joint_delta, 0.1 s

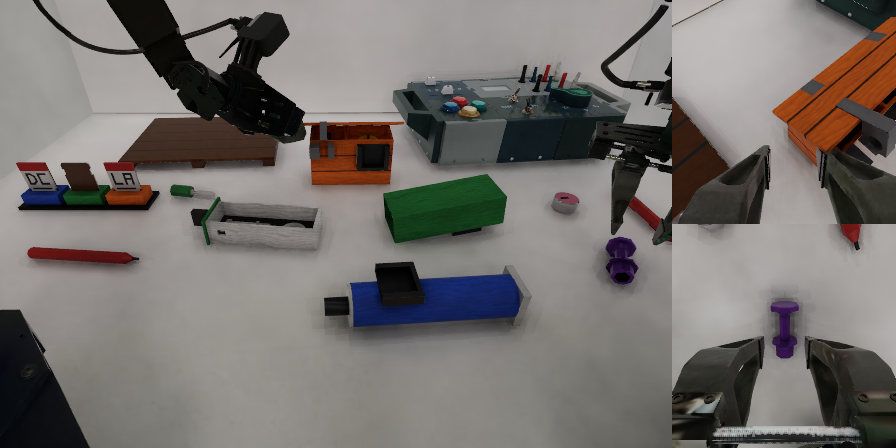R joints -2 3 55 -2 31 29, 234 -300 58, 0 0 -100, -48 -88 0, 35. L joints -16 27 35 -138 27 157, 446 99 85, 61 -49 -62, -63 -77 -2, 29. Camera -111 29 324, 80 1 -60, 0 -100 -1

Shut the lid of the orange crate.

R500500500500500500499 L506539503468530539499
